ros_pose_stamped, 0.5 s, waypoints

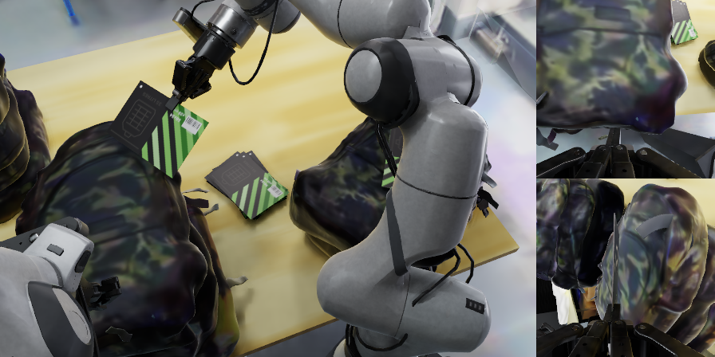R 604 -306 451, 1 87 -50, 6 -50 -86, 2. L 350 61 456, 16 -32 -93, -48 -85 21, 0. Camera -77 119 1252, 41 -43 -81, -72 -69 0
right_pose: {position: {x: 0.6040, y: -0.3062, z: 0.4507}, orientation: {x: -0.866, y: -0.023, z: -0.019, w: 0.500}}
right_gripper: {position: 0.0022}
left_pose: {position: {x: 0.3495, y: 0.0612, z: 0.4556}, orientation: {x: 0.955, y: -0.236, z: 0.118, w: 0.137}}
left_gripper: {position: 0.0000}

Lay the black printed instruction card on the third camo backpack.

right_pose: {position: {x: 0.6018, y: -0.1567, z: 0.4334}, orientation: {x: -0.878, y: -0.004, z: -0.020, w: 0.478}}
right_gripper: {position: 0.0000}
left_pose: {position: {x: 0.3496, y: 0.0612, z: 0.4555}, orientation: {x: 0.955, y: -0.235, z: 0.117, w: 0.137}}
left_gripper: {position: 0.0001}
